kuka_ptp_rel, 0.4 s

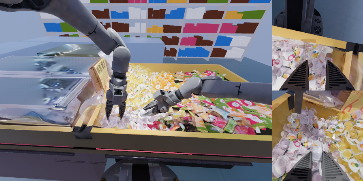R joints 2 -62 -92 -104 34 -11 37, 399 -33 106, 21 67 -71, 96 1 29, 31. L joints -59 9 152 -89 -26 -37 -54, 306 143 160, -10 17 -98, -13 97 19, 59. Base. Camera -119 26 610, 84 0 -55, 0 -100 0

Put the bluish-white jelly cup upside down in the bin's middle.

R: PTP_REL {A1 -5.61, A2 -3.29, A3 2.73, A4 -0.49, A5 10.19, A6 -1.44, A7 -5.48}
R: GRIP(28.1)
L: PTP_REL {A1 2.30, A2 -1.25, A3 0.11, A4 -1.33, A5 1.30, A6 3.30, A7 2.32}
L: GRIP(59.9)
